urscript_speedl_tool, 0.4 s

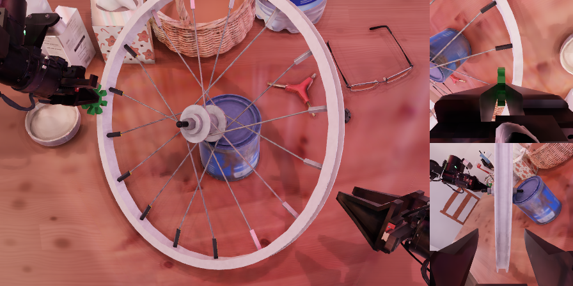R 142 633 280, -78 21 59, 54 71 45, 51. L -229 700 489, 49 85 21, -84 39 36, 9. Camera 844, -4 87 50, 100 5 0

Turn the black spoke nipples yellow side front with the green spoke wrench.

speedl(in_tool([0.000, 0.000, 0.000, 0.00, 0.00, 0.00]), a=5) # right
rq_move(110) # right
speedl(in_tool([0.000, 0.000, -0.001, -0.01, 0.00, 0.01]), a=5) # left
rq_move(255) # left
